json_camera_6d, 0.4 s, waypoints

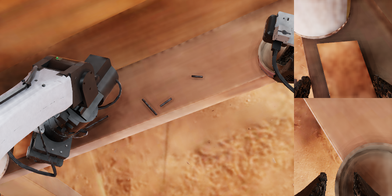R 235 -48 783, -46 24 86, 29 -87 40, 32. L -209 84 873, -55 37 75, 8 -87 49, 73. Camera 710, -22 -47 -86
{"right": {"position": [0.235, -0.048, 0.783], "rotation": [-0.840, -0.433, -0.328, 0.291, -0.869, 0.400], "gripper": 0.032}, "left": {"position": [-0.209, 0.084, 0.873], "rotation": [-0.834, -0.331, -0.442, 0.084, -0.867, 0.490], "gripper": 0.073}}

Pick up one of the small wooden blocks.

{"right": {"position": [0.237, -0.047, 0.784], "rotation": [-0.841, -0.434, -0.322, 0.294, -0.867, 0.402], "gripper": 0.031}, "left": {"position": [-0.196, 0.083, 0.864], "rotation": [-0.864, -0.303, -0.403, 0.083, -0.874, 0.479], "gripper": 0.072}}
